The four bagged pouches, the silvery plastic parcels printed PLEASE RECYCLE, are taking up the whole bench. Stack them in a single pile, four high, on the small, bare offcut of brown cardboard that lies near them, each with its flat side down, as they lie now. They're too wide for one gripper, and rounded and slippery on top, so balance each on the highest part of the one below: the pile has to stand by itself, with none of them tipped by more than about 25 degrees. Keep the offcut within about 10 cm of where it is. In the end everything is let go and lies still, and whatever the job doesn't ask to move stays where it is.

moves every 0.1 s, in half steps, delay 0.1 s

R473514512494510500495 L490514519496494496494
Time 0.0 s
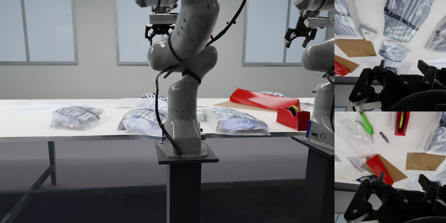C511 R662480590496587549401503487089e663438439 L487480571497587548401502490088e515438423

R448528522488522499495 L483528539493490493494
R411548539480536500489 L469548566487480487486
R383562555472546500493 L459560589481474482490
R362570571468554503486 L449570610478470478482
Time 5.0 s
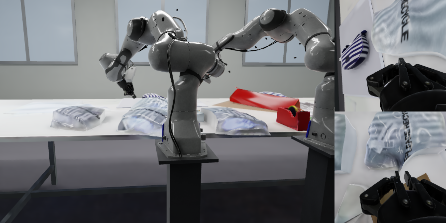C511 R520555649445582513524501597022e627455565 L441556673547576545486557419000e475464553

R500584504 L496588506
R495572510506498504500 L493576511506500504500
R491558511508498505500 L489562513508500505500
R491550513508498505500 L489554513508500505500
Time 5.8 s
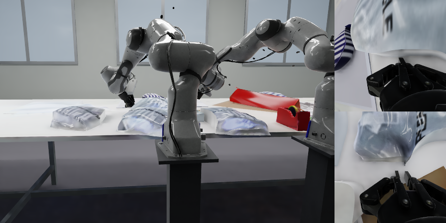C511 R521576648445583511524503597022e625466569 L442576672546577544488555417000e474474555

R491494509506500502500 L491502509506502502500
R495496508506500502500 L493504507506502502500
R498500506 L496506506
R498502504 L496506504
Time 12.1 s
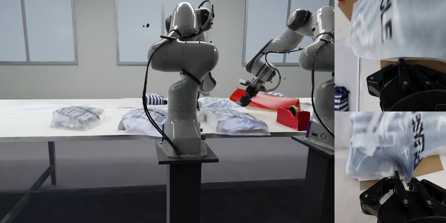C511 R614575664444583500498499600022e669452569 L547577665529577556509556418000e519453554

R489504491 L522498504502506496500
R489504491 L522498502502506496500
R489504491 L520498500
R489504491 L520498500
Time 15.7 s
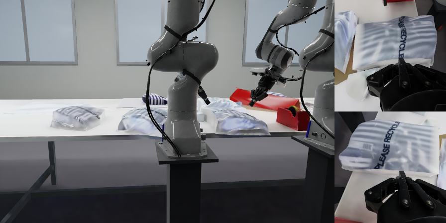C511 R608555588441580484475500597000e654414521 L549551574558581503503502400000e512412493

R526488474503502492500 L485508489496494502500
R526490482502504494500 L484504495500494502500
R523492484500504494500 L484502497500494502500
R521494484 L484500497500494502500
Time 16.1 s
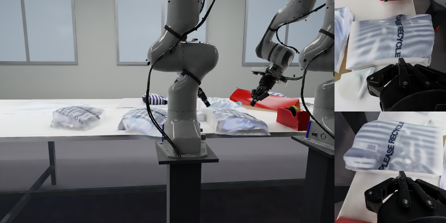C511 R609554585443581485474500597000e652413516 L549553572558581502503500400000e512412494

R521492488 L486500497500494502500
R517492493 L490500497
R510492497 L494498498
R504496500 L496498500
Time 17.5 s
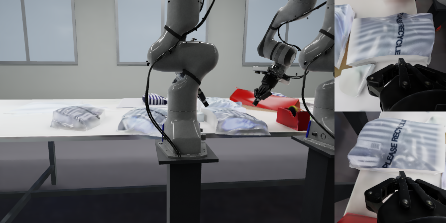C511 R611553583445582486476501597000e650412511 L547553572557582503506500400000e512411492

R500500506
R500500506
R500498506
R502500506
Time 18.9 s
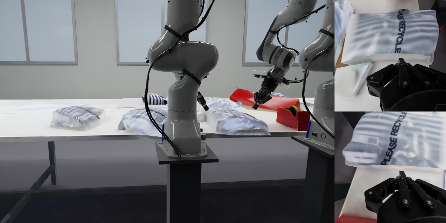C511 R612558584446583486476500597000e653413518 L547558571557582505508500400000e512412497

R490582501500498506500 L501586512502506502500
R488570505502500506500 L503574516502506500500
R489560507502500506500 L503566518502506500500
R489540507502502506500 L503546518
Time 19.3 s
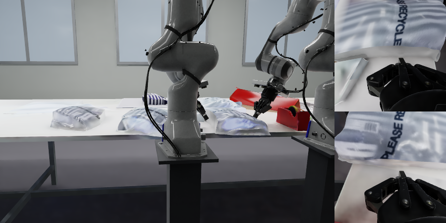C511 R613571582446583485475502597000e659418532 L547570569557582503508499400000e513416511

R489522507 L503530518
R491508507 L503516516
R493500507 L501508516504504498500
R496496506 L501504514506504498500
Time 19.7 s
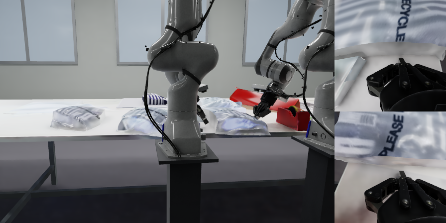C511 R612576583444582484475502597000e662422539 L547576570557582502507498400000e514418518

R496496502 L501502512506502498500
L499502510
L498502506
L498502504
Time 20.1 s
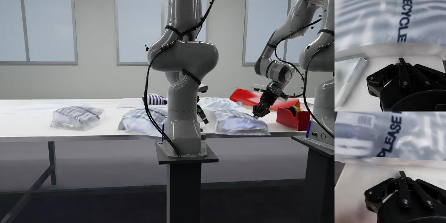C511 R611576583444581485476501597000e662422540 L547576571557582503506500400000e514419518

R504498498
R504498498
R504498498
R502498498
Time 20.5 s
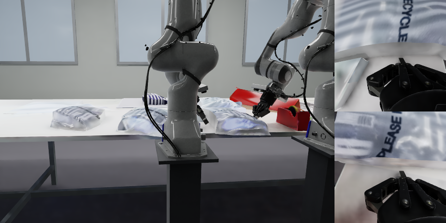C511 R611576583444581486476500597000e662422540 L547576571557582503506500400000e514419519

R502498498
R502498498
R502498498
R502500496
R502500496
R502500496
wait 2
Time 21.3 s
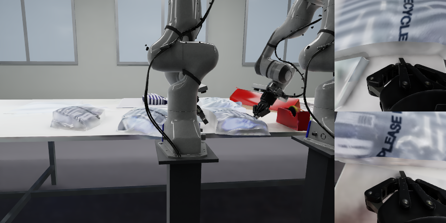C511 R611576583444581486476500597000e662422539 L547576572557582504506500400000e514419519

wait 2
R478498494 L524500502
R457498490 L548498506
R443498487 L563500509
R435498487 L567502511
R435500489 L563506511
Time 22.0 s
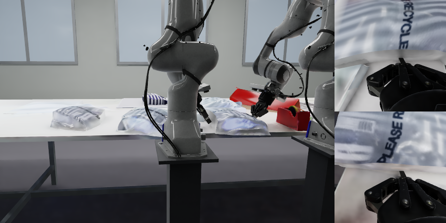C511 R607576582444581485475500597000e660421539 L552575572558581504506501400000e515419519

R435500491 L565506511
R431488488 L567492511
R425474486 L575478512494502498500
R425454484496500506500 L576456508494502496500
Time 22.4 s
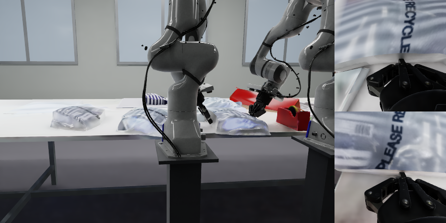C511 R606576582446583488476498597000e658421538 L553576573555583506507502400000e516419519

R425434482494498505500 L576436506495502494500
R425404480493498507500 L576402504495504492500
R424378474491496509500 L576372500497504492500
R424354472489494511500 L576344498497504490500
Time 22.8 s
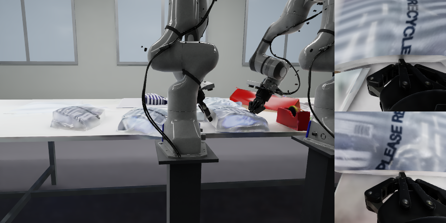C511 R606570585448585491478496598000e655418531 L553572576553585506508502400000e516418515

R426340470489492509500 L579326492495506488500
R429346490487492509500 L581326511493506485500
R429354512485492509500 L582332531493506485500
R428388544485490511500 L581364563493506485500
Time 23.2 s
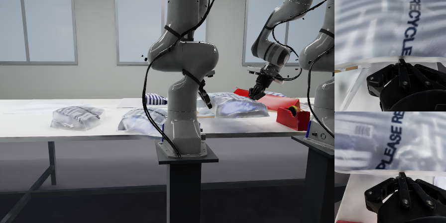C511 R605551588448585494479495598000e649412511 L553555580552585507508503400000e514413500

R428418574485490511500 L581392593493504487500
R428450599483490513500 L581422617491506487500
R427474614481492515500 L580444633489506487500
R426492624481492516500 L579464643489506489500
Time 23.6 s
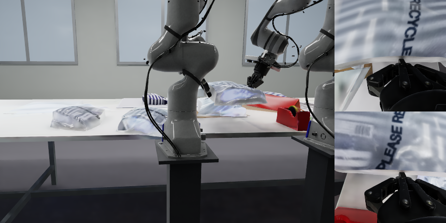C511 R606538600451587495478493597000e648412508 L554542592553585509508505400000e513412497

R425504632480494518500 L578476649489504489500
R425514636480494518500 L578484651489504489500
R425518638482494519500 L578488653489504489500
R422520640483494517500 L576492653489504491500
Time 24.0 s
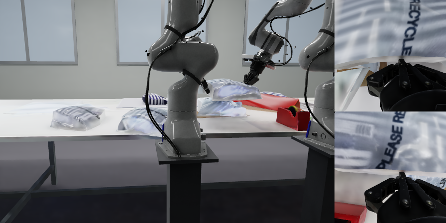C511 R607537617450587493478495597000e655415523 L555540609553584508507505400000e513415509

R420520640485494517500 L576496653489504491500
R421520638485494515500 L574498652489504491500
R421520638485494515500 L576500651491504491500
R421524628485494513500 L577502643491504491500
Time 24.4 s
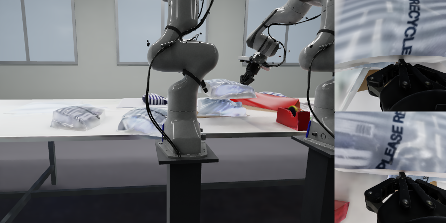C511 R607539638449586493477495597000e662423541 L555541630554584507507504400000e513423526

R422526620485496513500 L577506635491504491500
R424536602485496513500 L577514615491504493500
R423542586485496513500 L578520601491504493500
R429550560487496513500 L574528572493502493500
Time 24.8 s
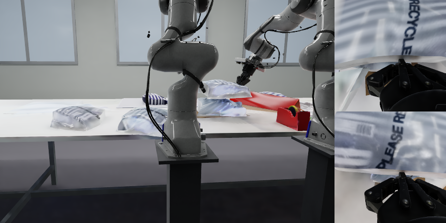C511 R607541658449585491477496597000e664435557 L555545650555584506507503400000e512434540

R435556541487496513500 L570532550493502493500
R444552522487496511500 L562530525493502493500
R453548510489496511500 L553524512493502493500
R459540505489496511500 L546516504495504494500
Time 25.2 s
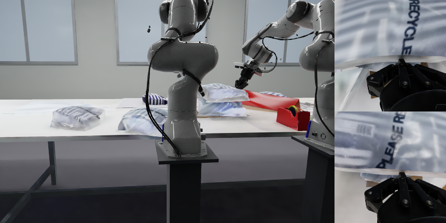C511 R607548665448585490477497597000e664443564 L555551657555583506507502400000e512442547

R466536501491496509500 L538514499495504494500
R476532502493496509500 L528510496495504494500
R486530503493496507500 L521510494495504494500
R486528501493498507500 L521508494496504496500
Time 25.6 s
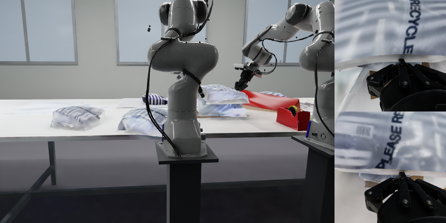C511 R607550665447584489476498597000e664446566 L554553658555583505507501400000e512443548

R486526501493498507500 L522506496496504496500
R486524501493498507500 L522506496496504496500
R486522501493498507500 L522506496496502496500
R486522501495498508500 L522506496496502496500
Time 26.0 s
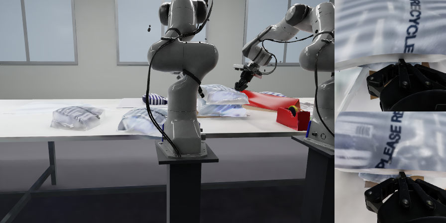C511 R607551665447584488476499597000e664447566 L554553658556583505507501400000e512443549

R486520501495498508500 L522506496496502496500
R488520501496498506500 L522506496496504496500
R488514501496498506500 L522506496
R488510501 L520504498
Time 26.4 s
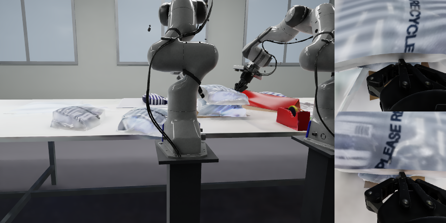C511 R607553666446583487476499597000e664448567 L554553657556583504507501400000e512443549

R488506499 L520502498
R488504499 L520500498
R488504499 L520500498
R488504499 L520500498
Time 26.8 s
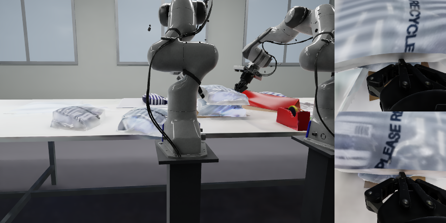C511 R607553666446583486475500597000e665449568 L554554657556582504506500400000e512444549

R488504499 L520500498
R488504499 L520500498
R488504499 L520500498
R488504499 L520500498
R488504499 L520500498
R488504499 L520500498
R498502502 L510498497
R510500503 L498496494
R524498506 L485494493
R535498509 L473494490
R539492509 L463490491
R543488512 L455486490
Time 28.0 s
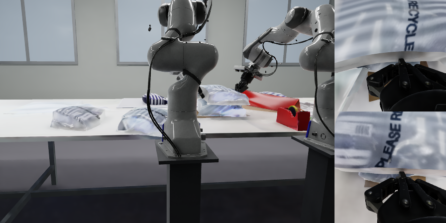C511 R608553666445582485474501597000e665449568 L554553657558582503505500400000e511444549

R545460512 L441486479
R547434512 L430484468500502504500
R555396510500504500500 L414482451
R561368509 L401484436500504504500
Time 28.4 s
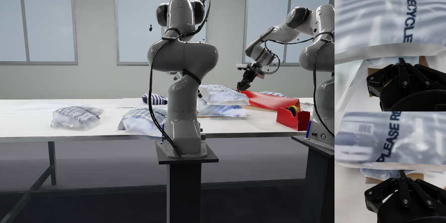C511 R612549667444582485474500597000e666449567 L549553656559581502504500400000e509443549

R540352479496510494500 L384484418500506506500
R516348449493514491500 L371482407500508506500
R465394407491518487500 L366482401500508506500
R426440374489518485500 L362482397500508506500
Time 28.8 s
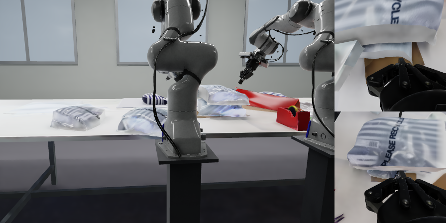C511 R615531668444581485475500597000e667443563 L538552650559580501501500400000e504440546

R400486349489520485500 L364482395500508506500
R390514343491522483500 L366482395499510508500
R394524343493524483500 L366484393497510508500
R402524346493524481500 L366484393497510510500
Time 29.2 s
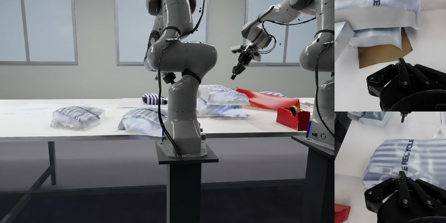C511 R595523648446582482481508598000e659429550 L519551639560580499497501400000e498434540

R408522350495526482500 L366486393497510510500
R409518354495526484500 L368486393497510510500
R407518358497526484500 L370484393497510508500
R407518360497526484500 L370484393497510508500
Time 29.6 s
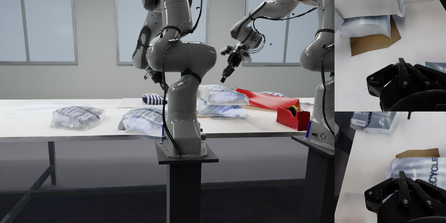C511 R574526627449584481488515598000e652422539 L502549628560580496492501400000e494431535

R407518364497526486500 L370484393497510508500
R406518366497524486500 L370484393497510508500
R406518370497524488500 L372484393497510508500
R404518374497524488500 L374484394497510508500
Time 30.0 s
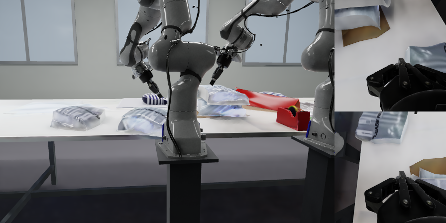C511 R555529605452585481496520598000e646418530 L484548617559580493487501401000e489429531

R402518378497526488500 L376484396497510508500
R399518380495526488500 L376484396497510508500
R397518381495524490500 L378484396495512508500
R395520385497524490500 L376484398496512506500
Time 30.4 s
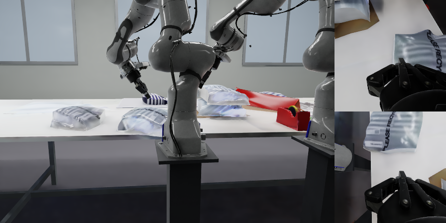C511 R536531583454587480505525597000e640417525 L467548606559581491483502402000e485428528

R400532398497522492500 L381488404496510506500
R403546408497520492500 L383492412496510506500
R419568431496518494500 L394502421496508506500
R432582450496518496500 L403512430496508506500
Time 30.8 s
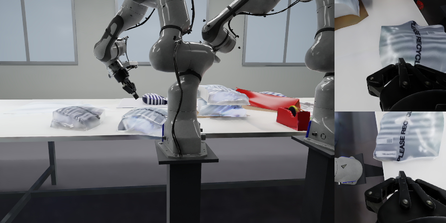C511 R521533566456588480513528595000e635418524 L454546596558581489479502402000e481428526

R452590478496516498500 L419526439494508505500
R466594499498514498500 L430534446494508505500
R480588518498512498500 L445540457494508505500
R486582525500512498500 L455542464494506505500
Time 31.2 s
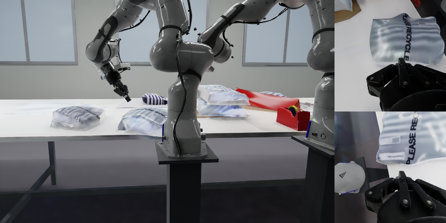C511 R513546555457588479519532593000e628424530 L443550589558581488476503403000e477431526

R490554527502510500500 L464528471493506507500
R492530525504508500500 L468516475493504507500
R492510523506506500500 L468506477495502510500
R494500524506504500500 L470500479495502510500
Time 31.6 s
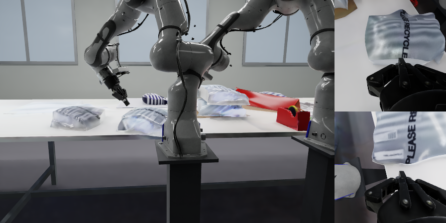C511 R512555555457588478522534592000e624428536 L442554587559580486474503404000e475433529

R496496524506504500500 L470498477495502510500
R498498522506504500500 L470498477495502510500
R499500518506504500500 L476498480495500508500
R501502512 L485498487
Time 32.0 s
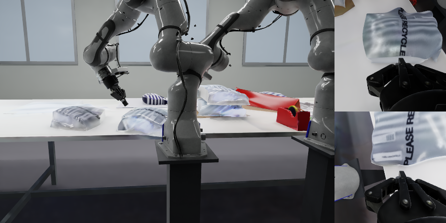C511 R511554557457588480523532592000e624428536 L440555586557581485473501404000e475433529

R502502504 L495498494
hold
L504498500
L506498500
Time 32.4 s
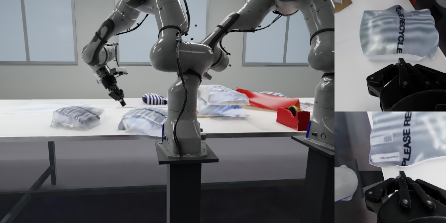C511 R511554559457588481524531592000e624428536 L438555585555582484473500404000e475433528

L504498500
L504498498
hold
hold
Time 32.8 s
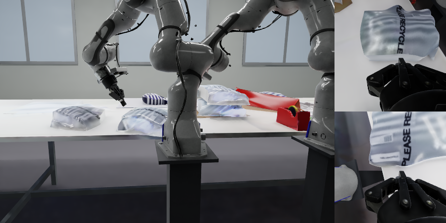C511 R511554558457588481524531592000e624428536 L438554585555582484473500404000e475433529

hold
L502500498
hold
hold
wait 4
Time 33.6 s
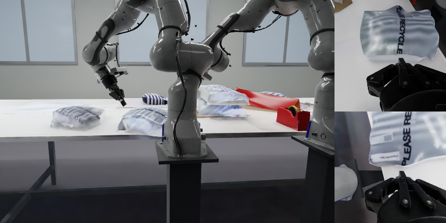C511 R511555558457588482524531592000e623429536 L438554585555582484473499404000e475433528

R500530500 L500532498
R498562500 L500564498
R498584498 L500586498
R494598500 L500598502
R492594501 L500596506
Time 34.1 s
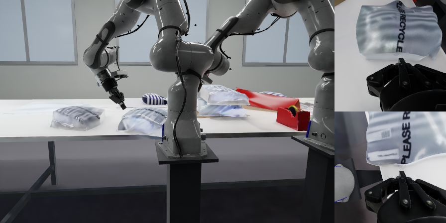C511 R512561558457589482525530592000e622431538 L438561583554583484474498403000e475434530

R490586503 L501588512504502496500
R485572507 L501576516506502495500
R481562509 L501566518506502495500
R481542509 L500546520506502495500
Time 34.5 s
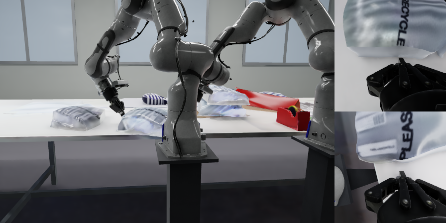C511 R514573557458589482525530592000e618437543 L438572582553583482474496404000e472439534

R481526509 L498530520506500495500
R481512509 L498518522509500493500
R483506509 L496510524509500493500
R483504507 L496510522508500495500
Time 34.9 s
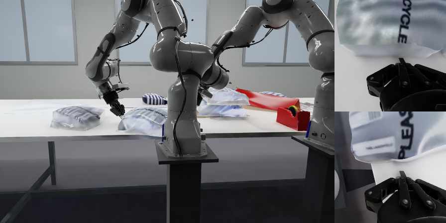C511 R513576557457589482525531592000e616440545 L439576581553583481473495404000e472441535

R488506505 L496510522506500495500
R492506503 L497510518506500495500
R496506502 L497510512504500494500
L498506506
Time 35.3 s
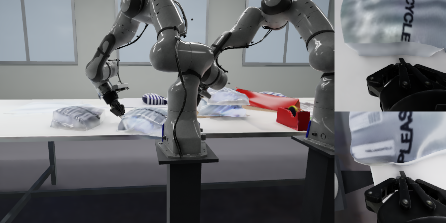C511 R511577558457588482524530592000e615441546 L438576584554583484473498404000e471442535

hold
R502498496 L502496498
R502496496 L504492498
R504496496 L506492498
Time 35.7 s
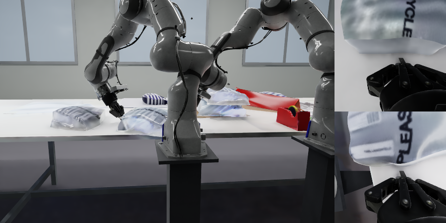C511 R511577559456588482524531592000e615442546 L437578584555582485473500404000e469444536

R504496498 L504494498
R504496498 L504496496
R504496498 L502496496
R504496498 L502496498
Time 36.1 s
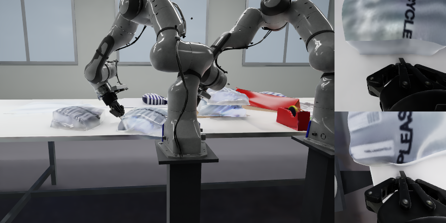C511 R511577558456588482524531592000e615442546 L438577585556582485473500404000e469444536

R504496498 L502496498
R504496498 L502496498
R488496503 L523496490
R473496510 L546496482
R457496517 L562496475
R446498520 L566498473
R440502519 L564500475
